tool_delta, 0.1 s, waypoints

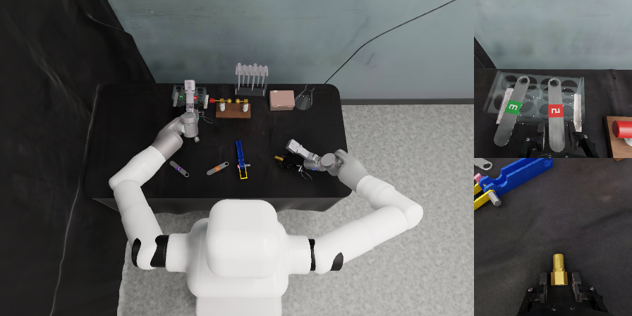R 231 1229 418, -63 71 32, 46 1 89, 33. L -183 1160 672, -5 64 77, 100 0 6, 33. Camera 1245, 1 94 33, 100 -1 0

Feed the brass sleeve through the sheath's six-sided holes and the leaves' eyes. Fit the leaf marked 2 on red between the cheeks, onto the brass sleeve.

R499500502500500500467 L497500501500500499467
